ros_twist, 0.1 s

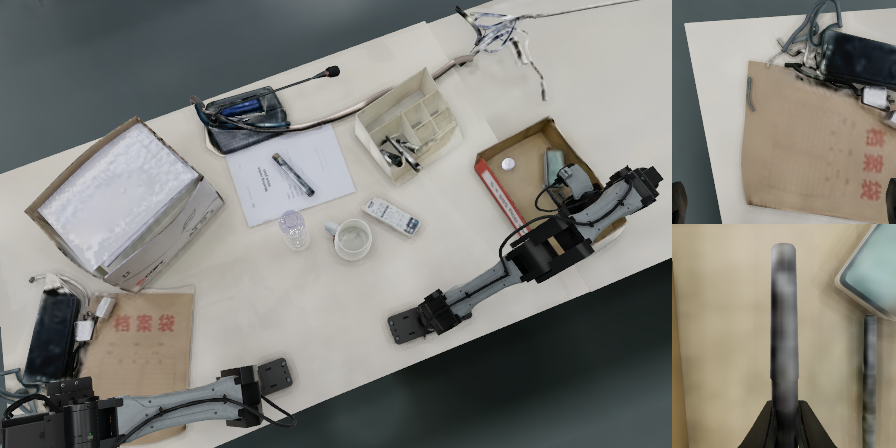R 130 -625 83, 23 14 -96, 21 -97 -9, 12. L 48 491 352, 10 52 -85, 98 -18 0, 98. Camera 3 11 1331, 22 -8 -97, -34 -94 0

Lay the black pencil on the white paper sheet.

right_twist: {linear: {x: -0.003, y: -0.005, z: 0.005}, angular: {x: 0.00, y: 0.00, z: 0.00}}
right_gripper: {position: 0.000}
left_twist: {linear: {x: 0.000, y: 0.000, z: 0.000}, angular: {x: 0.00, y: 0.00, z: 0.00}}
left_gripper: {position: 0.098}
